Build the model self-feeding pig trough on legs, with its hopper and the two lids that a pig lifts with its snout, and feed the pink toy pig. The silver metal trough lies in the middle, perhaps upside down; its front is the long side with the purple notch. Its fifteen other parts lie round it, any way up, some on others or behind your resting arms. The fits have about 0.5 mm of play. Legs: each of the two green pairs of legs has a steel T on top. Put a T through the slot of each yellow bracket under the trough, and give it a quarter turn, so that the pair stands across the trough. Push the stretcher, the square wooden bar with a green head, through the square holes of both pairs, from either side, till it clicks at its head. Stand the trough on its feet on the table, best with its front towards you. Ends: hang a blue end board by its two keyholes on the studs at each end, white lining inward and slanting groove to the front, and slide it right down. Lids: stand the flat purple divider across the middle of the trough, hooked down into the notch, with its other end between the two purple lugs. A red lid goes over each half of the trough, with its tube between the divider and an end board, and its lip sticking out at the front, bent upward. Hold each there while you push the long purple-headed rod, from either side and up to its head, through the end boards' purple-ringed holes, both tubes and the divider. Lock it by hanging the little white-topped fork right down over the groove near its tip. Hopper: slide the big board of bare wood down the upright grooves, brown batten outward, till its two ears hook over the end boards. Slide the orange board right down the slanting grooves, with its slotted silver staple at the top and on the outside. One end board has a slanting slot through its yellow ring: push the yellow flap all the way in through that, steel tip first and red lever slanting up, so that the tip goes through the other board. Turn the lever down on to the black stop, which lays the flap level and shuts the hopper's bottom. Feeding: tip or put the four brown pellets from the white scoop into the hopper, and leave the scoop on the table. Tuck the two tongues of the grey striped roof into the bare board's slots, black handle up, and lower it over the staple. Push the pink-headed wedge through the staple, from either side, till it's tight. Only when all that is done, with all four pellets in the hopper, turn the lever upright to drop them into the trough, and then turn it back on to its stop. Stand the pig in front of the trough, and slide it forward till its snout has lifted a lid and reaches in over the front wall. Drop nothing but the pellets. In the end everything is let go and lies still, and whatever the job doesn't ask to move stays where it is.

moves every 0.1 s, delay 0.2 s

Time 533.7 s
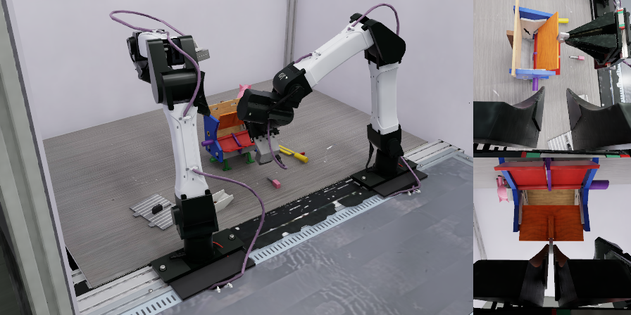C530 R505645555455554571414497449005 L482641552580552528547472416035

R499513503
R499512504
R498510504501499499495
R499509503
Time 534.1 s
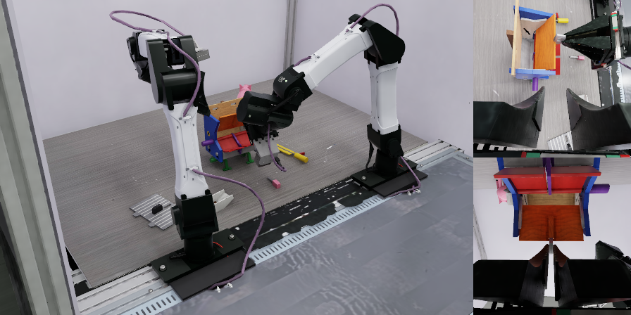C530 R504647555455554571414497449005 L482641552580552528547472416035

R499508503
R500508502
R500509502
R500508502
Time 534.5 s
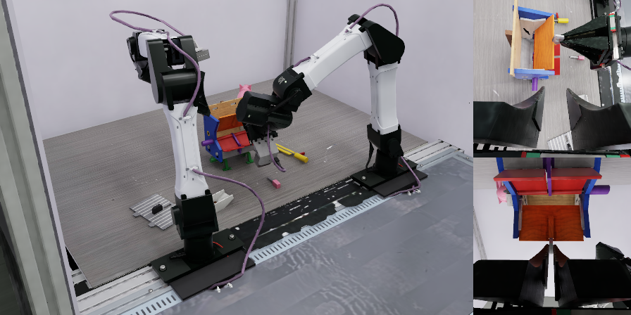C530 R504647556455554571414497449005 L482641552580552528547472416035

R500508502
R500500500500500500495
R500500500
hold
hold
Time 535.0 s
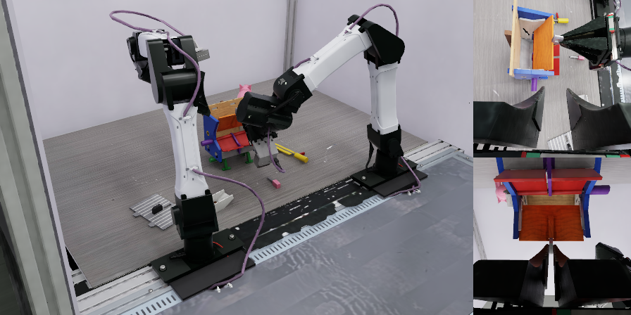C530 R504647556454552572415497448005 L482641552580552528547472416035

R500500500500500500514
R500500500500500500508
R500500500500500500507
hold
hold
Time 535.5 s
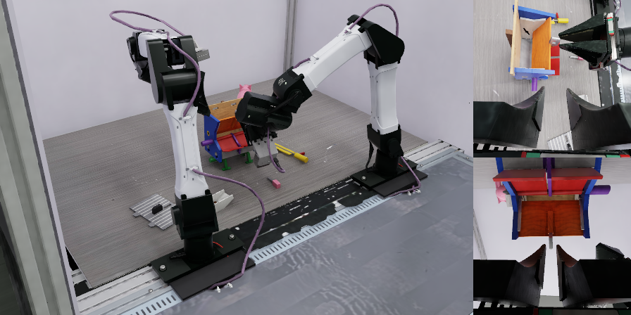C530 R504647556455553572414496448013 L482641552580552528547472416035

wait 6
R507485492501501501500 L483498499501495500500
R513471484501501502500 L466495498501489501500
R517463476500501503500 L460495497501487501500
R518458470500500505500 L458495497501486501500
